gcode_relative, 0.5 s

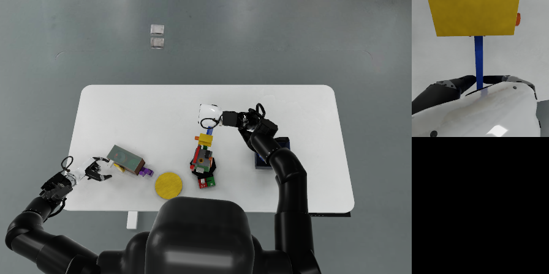R 549 -52 131, 20 -4 -98, 28 96 1, 7, tips -20 121 198, -21 156 219, -32 110 174, -53 115 167, -72 125 156. L 385 369 52, 10 -88 -47, 89 29 -35, 71, tips 29 100 189, 29 202 196, 39 126 149, 60 131 142, 82 135 135. Camera 15 -40 1221, 40 1 -92, -2 -100 -2

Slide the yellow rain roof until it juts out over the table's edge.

T1 G91 G1 X0.0 Y0.0 Z0.0 A0.0 B0.0 C0.0 S0.0
T2 G91 G1 X1.8 Y-5.9 Z-1.1 A-0.5 B0.1 C-0.3 S76.0
